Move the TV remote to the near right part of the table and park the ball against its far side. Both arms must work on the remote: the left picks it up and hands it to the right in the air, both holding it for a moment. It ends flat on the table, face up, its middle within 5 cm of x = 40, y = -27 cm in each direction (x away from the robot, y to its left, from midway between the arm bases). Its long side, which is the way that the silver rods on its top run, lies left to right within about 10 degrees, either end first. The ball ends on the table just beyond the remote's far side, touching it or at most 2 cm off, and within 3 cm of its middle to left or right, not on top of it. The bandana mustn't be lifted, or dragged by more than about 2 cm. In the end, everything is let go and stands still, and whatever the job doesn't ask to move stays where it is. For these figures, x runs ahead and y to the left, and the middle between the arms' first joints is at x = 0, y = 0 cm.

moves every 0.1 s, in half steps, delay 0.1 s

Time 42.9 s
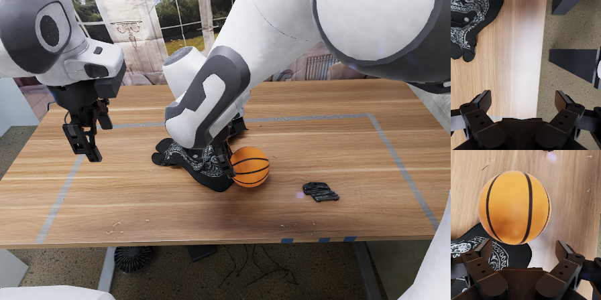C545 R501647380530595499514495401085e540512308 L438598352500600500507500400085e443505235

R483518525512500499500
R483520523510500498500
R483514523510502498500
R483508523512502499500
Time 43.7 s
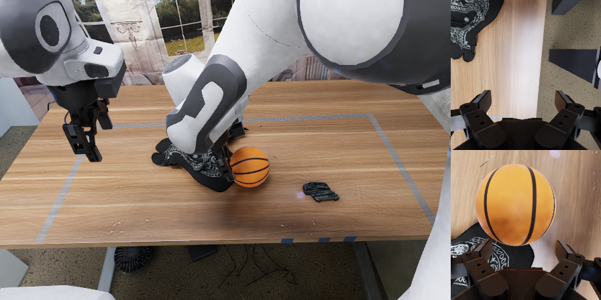C545 R500651381531595500514495401085e538514310 L438598352500600500507500400085e443505235

R487500517508502500500
R491500512
R496502508
R500502504
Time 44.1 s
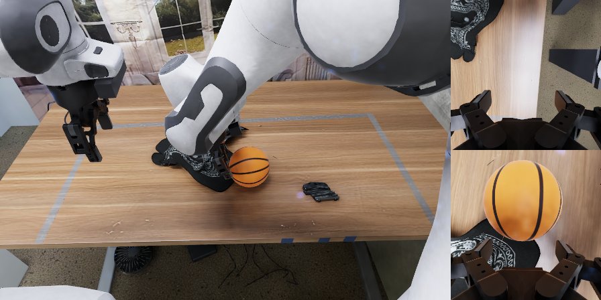C545 R498650383530595503513499401085e538515310 L438598352500600500507500400085e443505235

hold
hold
hold
hold
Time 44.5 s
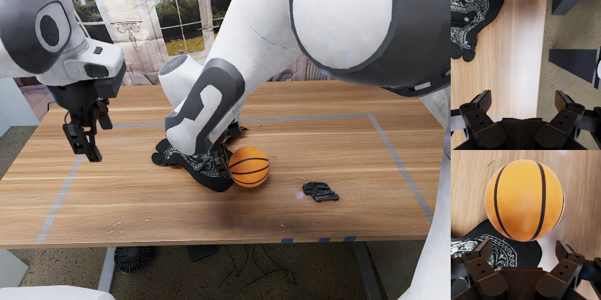C545 R498651384531595504513500401085e537515311 L438598352500600500507500400085e443505235

hold
R506516500
R514536503
R530536503
R544530504
R568520503
R586510504
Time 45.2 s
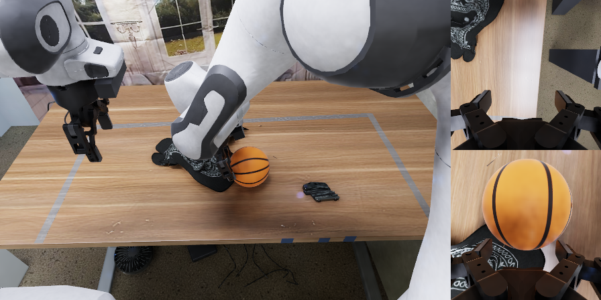C545 R502655385531595504513500401085e537516313 L438598352500600500507500400085e443505235

R572502502
R582498498
R586494496
R573492492
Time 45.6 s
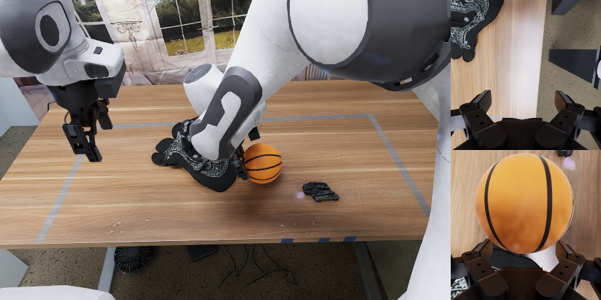C545 R512658388532595504511501401085e539516314 L438598352500600500507500400085e443505235

R580492492
R588492492
R573490492
R580490492
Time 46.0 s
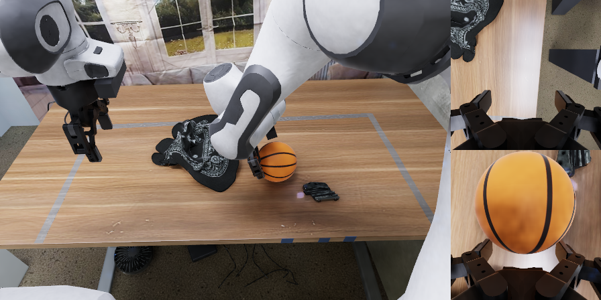C545 R523658389532595504511501401085e542515314 L438598352500600500507500400085e443505235

R586488492
R571488491
R575488492
R571488491
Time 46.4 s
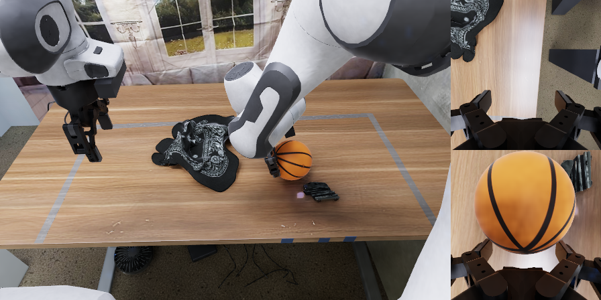C545 R534658391532595504511500401085e546514315 L438598352500600500507500400085e443505235

R569488491
R551488488
R545490486
R537490486
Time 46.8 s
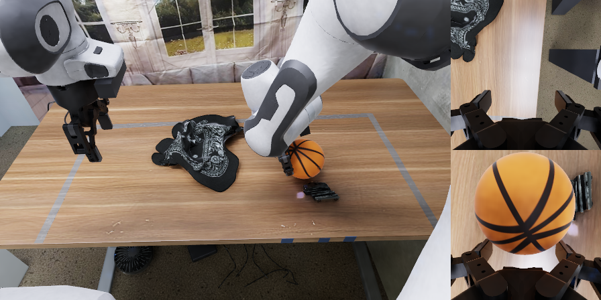C545 R542658392532595504511500401085e549513315 L438598352500600500507500400085e443505235

R537490486
R535490488
R533490488
R529490487
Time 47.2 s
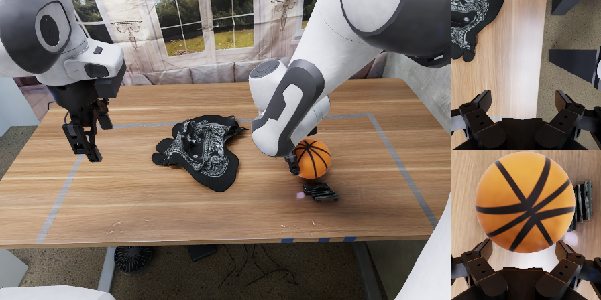C545 R547658392532595504511500401085e550513315 L438598352500600500507500400085e443505235

R529490487
R529490487
R525490487
R521490485
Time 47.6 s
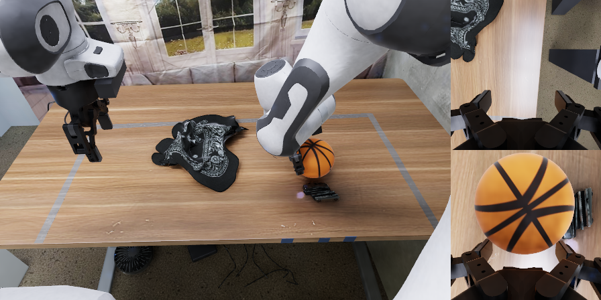C545 R549658392532595504511500401085e551513315 L438598352500600500507500400085e443505235

R515490485
R511490485
R509490484
R509490484
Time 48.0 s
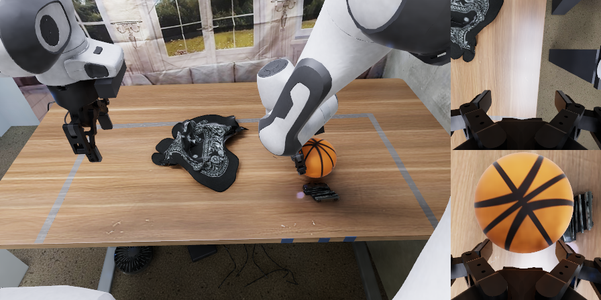C545 R551658392532595504511500401085e552512315 L438598352500600500507500400085e443505235

R507490484
R505492488
R500496492
R498500498
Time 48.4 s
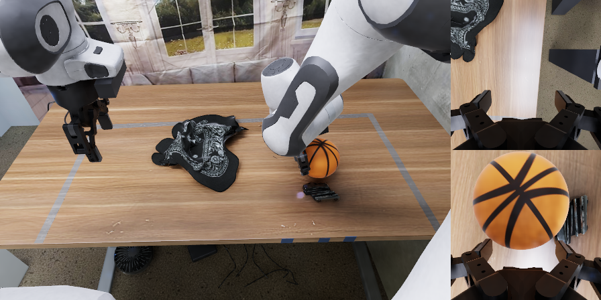C545 R552657391531595504513500401085e553511313 L438598352500600500507500400085e443505235

R496502500
R496504504
R496504504
R498502504
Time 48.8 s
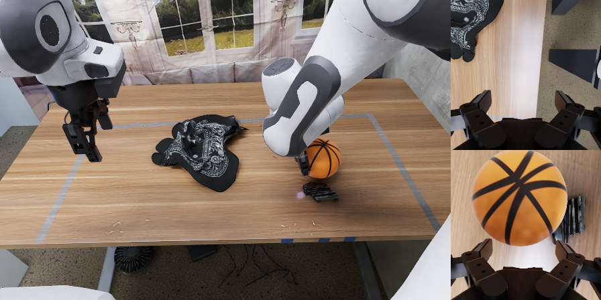C545 R552656390530595504513499401085e553511312 L438598352500600500507500400085e443505235

R500502504
R500502504
R500502504
R500502504
R500502504
R484482503
R466462500
R462420498
R462384492
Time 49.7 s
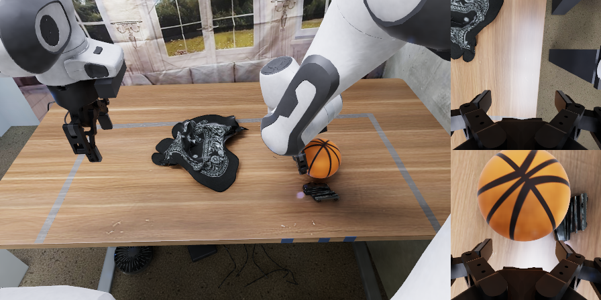C545 R549655391530595505515500401085e554510311 L438598352500600500507500400085e443505235

R469354486
R473340483
R481380479
R489428475
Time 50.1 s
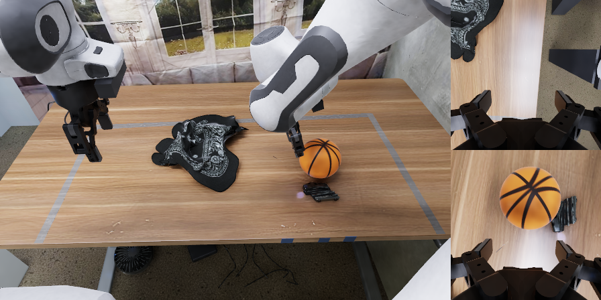C545 R545637393531595506514502401085e557505302 L438598352500600500507500400085e443505235

R493472474494502502500
R495498474492502500500
R495506474492502500500
R495506476492502502500
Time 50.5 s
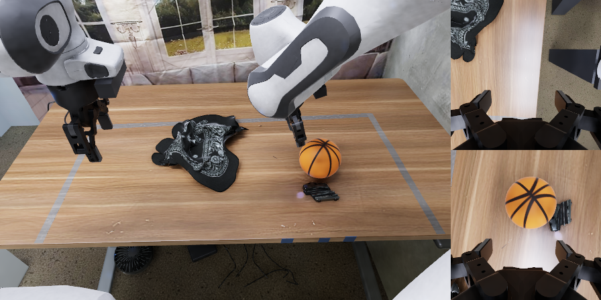C545 R545630392531595507514503401085e559503296 L438598352500600500507500400085e443505235

R493504482494502502500
R496500490
R500498496
R502496500
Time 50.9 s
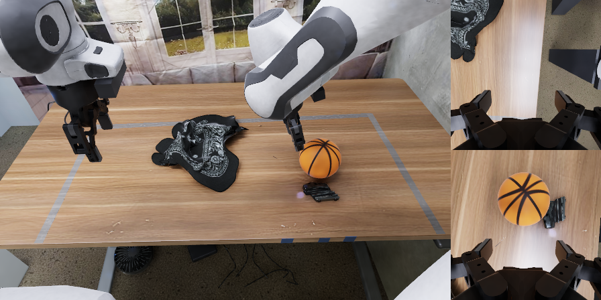C545 R544631390531595504513500401085e559503296 L438598352500600500507500400085e443505235

R504496500
R504496502
R502496502
R500496500
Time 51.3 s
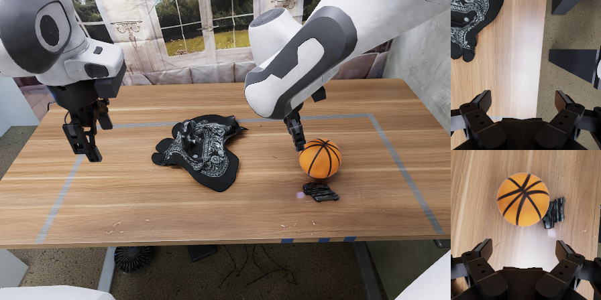C545 R544631390531595503513499401085e559503296 L438598352500600500507500400085e443505235

R498496500
hold
hold
hold
